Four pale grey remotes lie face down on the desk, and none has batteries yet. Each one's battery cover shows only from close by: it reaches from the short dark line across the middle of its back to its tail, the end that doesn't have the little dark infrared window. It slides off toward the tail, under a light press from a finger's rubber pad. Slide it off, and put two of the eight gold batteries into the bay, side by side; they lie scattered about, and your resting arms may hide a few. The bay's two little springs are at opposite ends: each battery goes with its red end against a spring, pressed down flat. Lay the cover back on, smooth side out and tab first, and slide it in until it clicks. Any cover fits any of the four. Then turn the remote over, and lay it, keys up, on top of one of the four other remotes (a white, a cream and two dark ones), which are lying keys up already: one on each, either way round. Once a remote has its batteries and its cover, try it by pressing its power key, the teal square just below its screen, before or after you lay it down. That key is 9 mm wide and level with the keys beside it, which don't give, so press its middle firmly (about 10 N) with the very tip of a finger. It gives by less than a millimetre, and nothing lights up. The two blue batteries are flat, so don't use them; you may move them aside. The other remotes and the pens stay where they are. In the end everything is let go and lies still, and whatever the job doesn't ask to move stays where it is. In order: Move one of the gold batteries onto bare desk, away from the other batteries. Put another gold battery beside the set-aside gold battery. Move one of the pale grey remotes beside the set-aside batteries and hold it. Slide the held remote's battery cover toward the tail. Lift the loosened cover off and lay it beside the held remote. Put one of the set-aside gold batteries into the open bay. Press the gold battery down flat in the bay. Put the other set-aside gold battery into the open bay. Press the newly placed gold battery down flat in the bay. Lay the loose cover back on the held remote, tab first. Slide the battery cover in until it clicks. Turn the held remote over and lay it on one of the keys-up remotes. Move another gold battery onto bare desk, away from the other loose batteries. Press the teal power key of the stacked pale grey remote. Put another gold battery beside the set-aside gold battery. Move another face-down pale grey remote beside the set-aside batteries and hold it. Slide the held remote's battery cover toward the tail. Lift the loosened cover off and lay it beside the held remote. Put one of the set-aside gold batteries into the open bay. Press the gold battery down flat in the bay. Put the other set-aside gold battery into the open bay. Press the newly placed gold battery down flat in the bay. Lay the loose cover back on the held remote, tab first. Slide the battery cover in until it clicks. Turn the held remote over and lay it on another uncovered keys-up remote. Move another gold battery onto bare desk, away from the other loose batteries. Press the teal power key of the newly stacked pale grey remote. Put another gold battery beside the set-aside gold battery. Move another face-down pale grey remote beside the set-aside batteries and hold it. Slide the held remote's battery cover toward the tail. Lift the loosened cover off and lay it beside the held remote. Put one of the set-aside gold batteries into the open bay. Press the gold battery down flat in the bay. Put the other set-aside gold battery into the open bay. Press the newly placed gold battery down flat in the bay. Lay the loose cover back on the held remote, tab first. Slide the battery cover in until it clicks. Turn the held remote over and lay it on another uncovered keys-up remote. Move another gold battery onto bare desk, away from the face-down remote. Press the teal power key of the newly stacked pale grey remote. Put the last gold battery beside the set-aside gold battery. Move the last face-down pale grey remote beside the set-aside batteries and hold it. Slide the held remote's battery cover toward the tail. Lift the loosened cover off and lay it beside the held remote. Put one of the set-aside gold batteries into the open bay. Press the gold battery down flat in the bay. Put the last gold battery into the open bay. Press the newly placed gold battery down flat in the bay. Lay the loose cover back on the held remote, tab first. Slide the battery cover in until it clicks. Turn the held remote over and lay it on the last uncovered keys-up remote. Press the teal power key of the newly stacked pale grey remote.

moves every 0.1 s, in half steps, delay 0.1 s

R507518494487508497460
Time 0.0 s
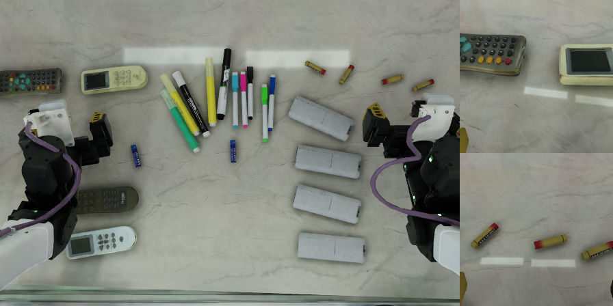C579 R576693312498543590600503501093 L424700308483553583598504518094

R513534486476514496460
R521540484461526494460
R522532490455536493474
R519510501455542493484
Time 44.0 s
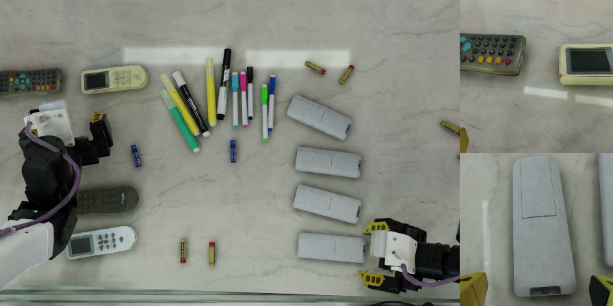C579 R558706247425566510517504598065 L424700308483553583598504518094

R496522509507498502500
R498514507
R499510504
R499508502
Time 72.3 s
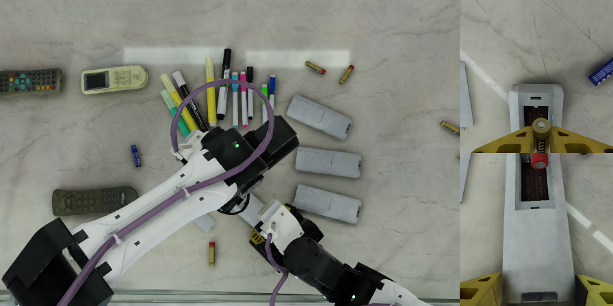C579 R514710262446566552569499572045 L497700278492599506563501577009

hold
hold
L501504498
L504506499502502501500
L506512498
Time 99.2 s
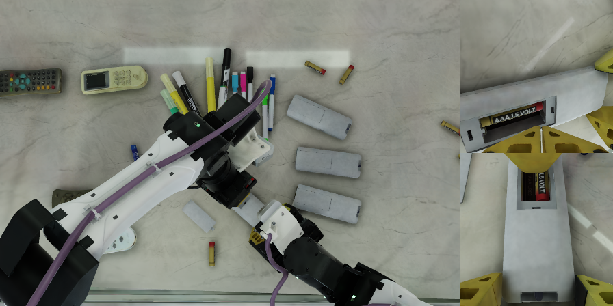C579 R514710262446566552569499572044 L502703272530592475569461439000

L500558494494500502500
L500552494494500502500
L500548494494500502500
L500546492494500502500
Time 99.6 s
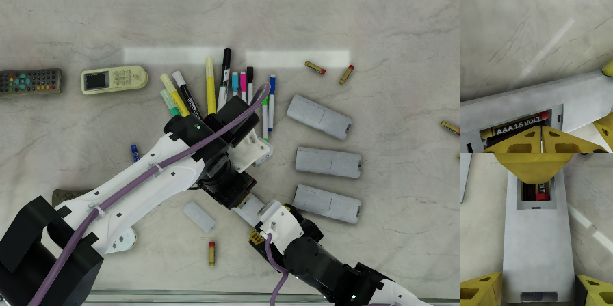C579 R514710262446566552569499572044 L502705272531592475568461438000

L497546490492500502500
L497546490492500502500
L497538490492500502500
L496532491495502503500
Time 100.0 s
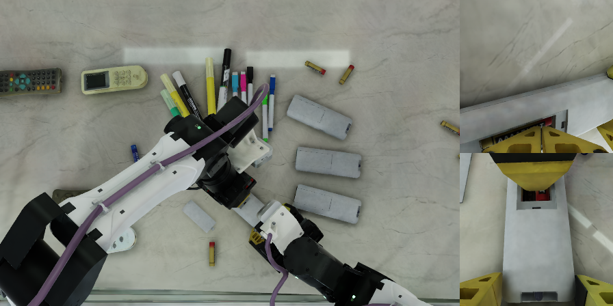C579 R514710262446566552569499572044 L503707272531591474568459439000

L496532491497502505500
L496532491497502505500
L496536491497502505500
L496542491497502505500
L496554491
L496564493
L494576491500502506500
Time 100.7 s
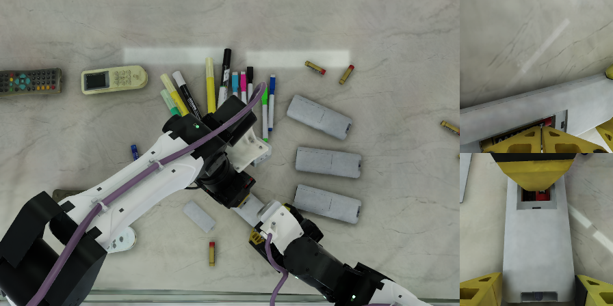C579 R514710262446566552569499572044 L503707272533590473568457441000

L492588492500502508500
L492592492501504510500
L490596492501504512500
L490594492504504514500
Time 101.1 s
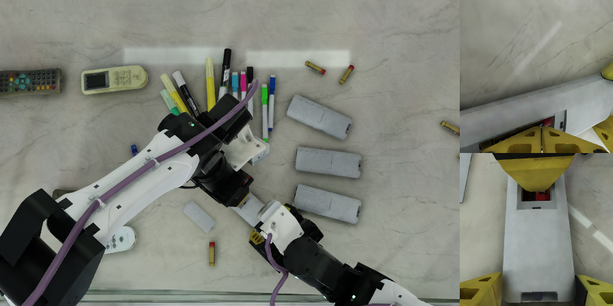C579 R514710262446566552569499572044 L503707272537588471567453443000

L489594490504506515500
L490594492505506517500
L492592494506506517500
L490594492505506517500
L490594492505506517500
L490594492505506517500
L489594490505506517500
L486582487503506520500
L483570482499506521500
L480542478498506523500
L477512477496506524500
L483484484500506523500
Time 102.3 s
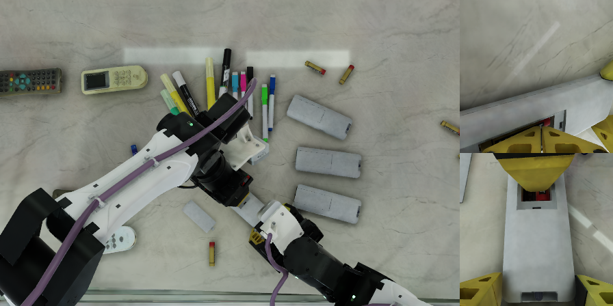C579 R514710262446566552569499572044 L503707272538588471567452443000

L487458489501506520500
L493450498502504514500
L500446506506502507500
L497462503505502505500
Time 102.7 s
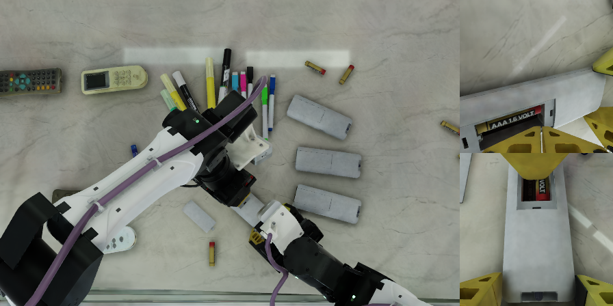C579 R514710262446566552569499572044 L503703272532590471568456441000

L495472497503502505500
L495474497503502505500
L496474499505502505500
L498476501505502505500
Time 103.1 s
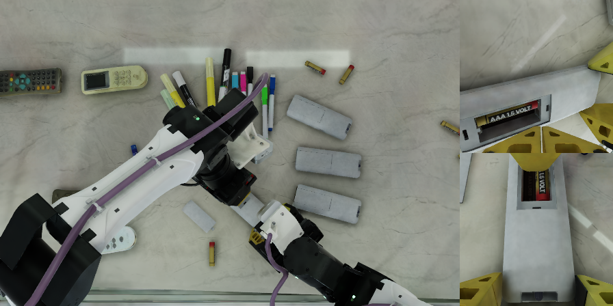C579 R514710262446566552569499572044 L503702272532590470569457442000

L498476501507502502500
L500478500505502503500
L500482500
L500488500
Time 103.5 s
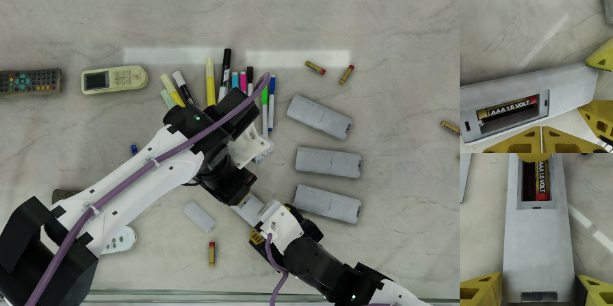C579 R514710262446566552569499572044 L502700272530591471569459441000

L498494501
hold
hold
hold
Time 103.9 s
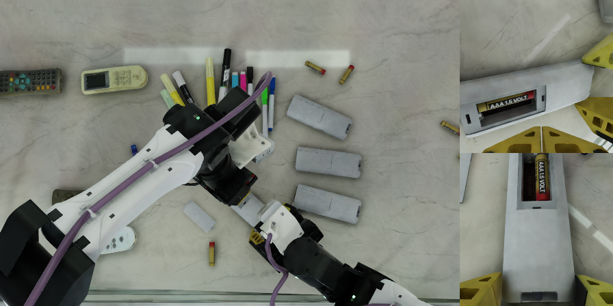C579 R514710262446566552569499572044 L502699272529591472569459440000

hold
L500492500501500498526
L500484500501500498526
L485484491502494506518
L470488481503488512500
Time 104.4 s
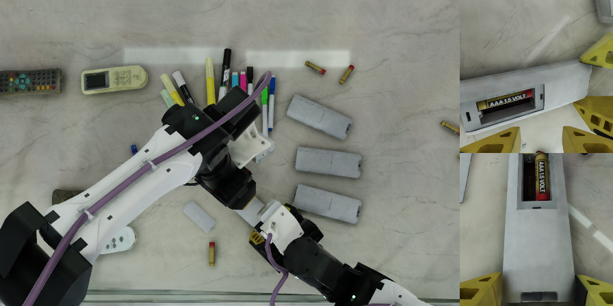C579 R514710262446566552569499572044 L502698272530591473569460440026

L467494484518470514500
L465502486533454514500
L461516469539436523500
L460522457542420528500
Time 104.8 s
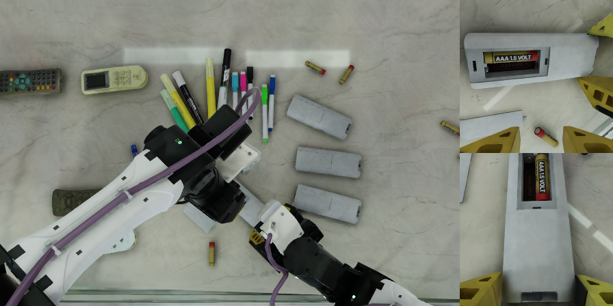C579 R514710262446566552569499572044 L496695266525595483577470444026

L457534431536410536500
L455540413529402540500
L472546423521408534500
L481550435515414527500
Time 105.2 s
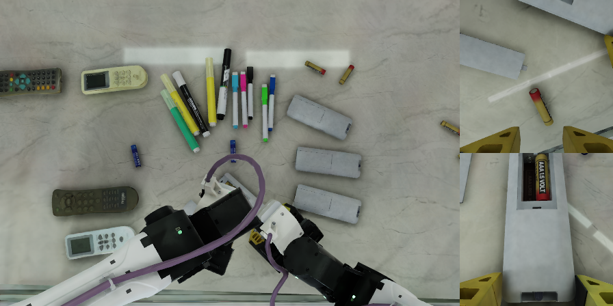C579 R514710262446566552569499572044 L491697249509600503594493468026

L491540467512432513500
L495538487508448508500
L488536503506464509500
L487536507504476509500
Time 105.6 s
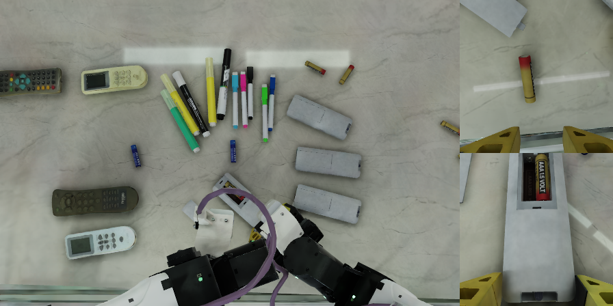C579 R514710262446566552569499572044 L492698242504599509600497494026

L487534507504484509500
L487534507504488509500
L487534505503490510500
L489534505502492508500
